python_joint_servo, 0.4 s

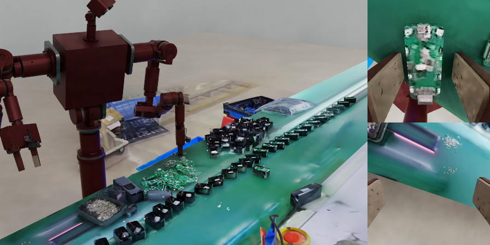R joints 152 -59 -87 -115 41 130 -23, 488 -413 228, 46 3 -89, 57 -78 27, 74. L joints 71 100 -71 -117 10 120 -73, 296 351 12, 1 -1 -100, 85 -52 2, 38. Base. Head 44 51. Camera 1852 -705 854, -77 54 -34, 57 82 0
right.servo_j([2.658, -1.024, -1.520, -2.015, 0.721, 2.263, -0.406])
right.gripper.move(0.074)
left.servo_j([1.241, 1.747, -1.239, -2.033, 0.178, 2.097, -1.268])
left.gripper.move(0.038)
base.move(0.000, 0.000, 0.000)
head.move(0.773, 0.898)

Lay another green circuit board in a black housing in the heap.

left.servo_j([1.234, 1.732, -1.228, -2.044, 0.160, 2.101, -1.288])
left.gripper.move(0.024)
head.move(0.772, 0.898)
